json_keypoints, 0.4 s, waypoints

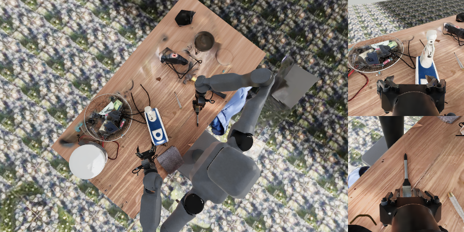R 274 -264 12, -26 33 -91, 78 62 0, 35. L 415 153 198, 61 -36 -70, -50 -87 1, 88. Camera 294 2 1487, 6 -8 -99, -79 -62 0
{"right": {"points": [306.0, -303.2, 120.6, 252.7, -280.8, 11.9, 296.0, -246.6, 11.8]}, "left": {"points": [341.6, 196.3, 282.9, 388.2, 106.3, 199.1, 441.6, 199.9, 197.5]}}

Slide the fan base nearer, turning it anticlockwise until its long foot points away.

{"right": {"points": [331.2, -319.5, 185.0, 277.5, -297.7, 76.3, 321.1, -262.7, 76.1]}, "left": {"points": [397.6, 57.1, 269.6, 431.8, -30.7, 177.8, 491.5, 59.1, 177.4]}}
